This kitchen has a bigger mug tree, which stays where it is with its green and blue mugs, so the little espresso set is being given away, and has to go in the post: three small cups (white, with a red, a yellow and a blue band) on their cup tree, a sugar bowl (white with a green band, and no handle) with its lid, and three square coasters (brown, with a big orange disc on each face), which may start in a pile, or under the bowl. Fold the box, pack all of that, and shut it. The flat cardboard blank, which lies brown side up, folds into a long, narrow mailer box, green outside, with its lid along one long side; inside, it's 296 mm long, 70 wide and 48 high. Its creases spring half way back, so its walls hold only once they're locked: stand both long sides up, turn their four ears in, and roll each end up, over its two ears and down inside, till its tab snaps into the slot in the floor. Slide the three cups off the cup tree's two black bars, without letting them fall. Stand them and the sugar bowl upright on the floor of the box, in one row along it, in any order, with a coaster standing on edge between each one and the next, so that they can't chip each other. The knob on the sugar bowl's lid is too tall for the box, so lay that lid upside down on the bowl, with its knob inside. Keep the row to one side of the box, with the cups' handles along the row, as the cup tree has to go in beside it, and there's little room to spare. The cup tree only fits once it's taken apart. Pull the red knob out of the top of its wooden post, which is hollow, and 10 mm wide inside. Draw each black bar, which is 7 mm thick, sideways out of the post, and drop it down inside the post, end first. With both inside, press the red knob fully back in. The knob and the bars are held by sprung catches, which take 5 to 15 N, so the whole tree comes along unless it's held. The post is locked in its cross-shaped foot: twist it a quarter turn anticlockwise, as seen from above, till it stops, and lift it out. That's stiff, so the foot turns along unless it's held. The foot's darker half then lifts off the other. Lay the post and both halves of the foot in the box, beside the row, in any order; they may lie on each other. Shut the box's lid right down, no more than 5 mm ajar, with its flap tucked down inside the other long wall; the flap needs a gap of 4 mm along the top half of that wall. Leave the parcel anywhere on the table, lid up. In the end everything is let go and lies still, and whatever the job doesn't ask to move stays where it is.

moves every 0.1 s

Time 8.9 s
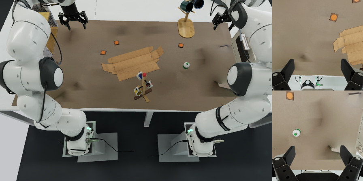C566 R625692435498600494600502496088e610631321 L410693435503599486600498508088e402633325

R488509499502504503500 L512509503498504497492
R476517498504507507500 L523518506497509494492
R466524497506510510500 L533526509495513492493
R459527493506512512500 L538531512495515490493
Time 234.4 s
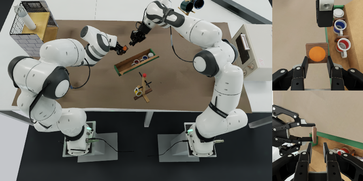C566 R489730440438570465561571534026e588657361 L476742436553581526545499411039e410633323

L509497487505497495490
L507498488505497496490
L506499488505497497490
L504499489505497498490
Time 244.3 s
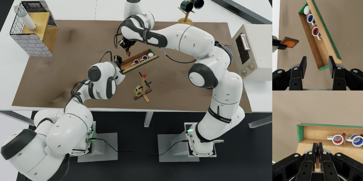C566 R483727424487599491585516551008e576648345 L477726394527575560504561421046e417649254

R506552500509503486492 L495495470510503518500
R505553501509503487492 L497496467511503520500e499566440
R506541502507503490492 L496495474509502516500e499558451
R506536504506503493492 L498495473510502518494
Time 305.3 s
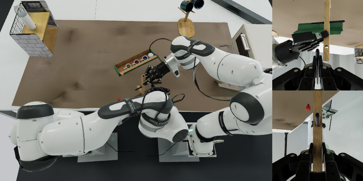C566 R508722362421541455549499413019e604628302 L519700348479551584404507471006e418638272

R502503500 L480481523532500509494
R502503500 L481481523532500509494
R502503500 L482482522532500509494
R502503500 L482482522532500509494
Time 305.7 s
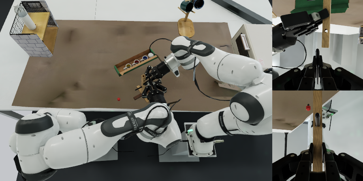C566 R508722362421541455549499413019e604628302 L515694354478525594403505476006e418642263

R502503500 L483481522532500509494
R502503500 L483481522532500509494
R502503500 L483481522533500509494
R502503500 L484482520532500509494
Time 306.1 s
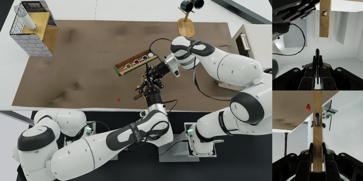C566 R508722362421541455549499413019e604628302 L512689360480496598402503480006e420649255

R502503500 L485485519530500508494
R502503500 L488489513523499506494
R502503500 L490495510518499504494
R502503500 L493500508515499503494
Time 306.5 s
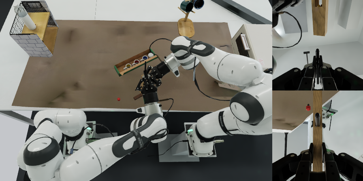C566 R508722362421541455549499413019e604628302 L509687363481477596402500481006e423655248

R502503500 L495502506512500502494
R502503500 L496505506510500501494
R502503500 L496507505508499500494
R502503500 L496508504506499500494
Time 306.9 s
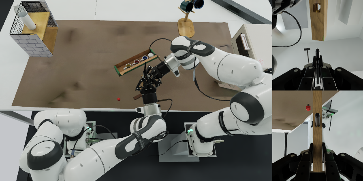C566 R508722362421541455549499413019e604628302 L509688364482472594402499481006e425658246

R502503500 L497509504506499500494
R502503500 L496509504505499499494
R502503500 L496506504505499499494
R502503500 L495504504505499499494
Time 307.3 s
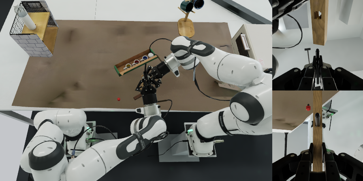C566 R508722362421541455549499413019e604628302 L509690364483472594402499482006e426659246

R502503500 L495503504505498499494
R502503500 L495503504505498499494
R502503500 L495503504505498499494
R502503500 L495502504505499499494
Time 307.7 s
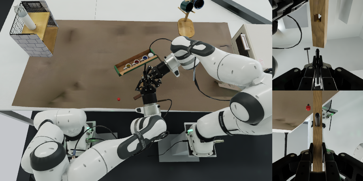C566 R508722362421541455549499413019e604628302 L509690364482471594402500481006e427660245

R502503500 L496501502504499500494
R502503500 L498500500
R502503500 L499499498
R502503500 L500500498
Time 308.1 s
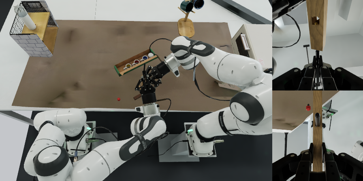C566 R508722362421541455549499413019e604628302 L508690365482466592402500481006e428663243

R502503500
R502503500
R502503500
R502503500
R502503500
R502503500 L500502499497501499494
R502503500 L500505498497502499494
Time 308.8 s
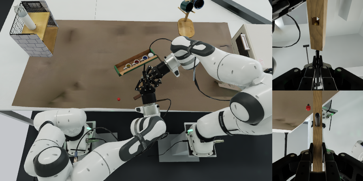C566 R508722362421541455549499413019e604628302 L508691365481467592402501481006e428664243

R502503500 L500504499497501499494
R502503500 L499503500497501499494
R502503500 L498503502
R502503500 L497502503
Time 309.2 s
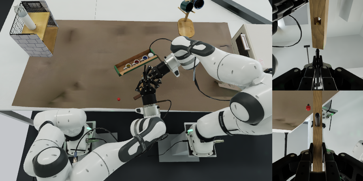C566 R508722362421541455549499413019e604628302 L509691364482468593402501482006e428664243

R502503500 L497502503
R502503500 L497502503
R502503500 L497503502
R502503500 L497503502
R502503500 L498504501
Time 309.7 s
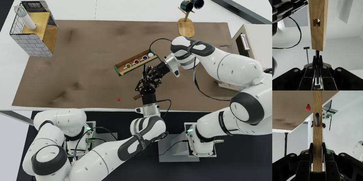C566 R508722362421541455549499413019e604628302 L508692364482470594402501482006e427662244

R502503500 L499504500
R502503500 L500504500
R502503500 L500504499
R502503500 L501505499
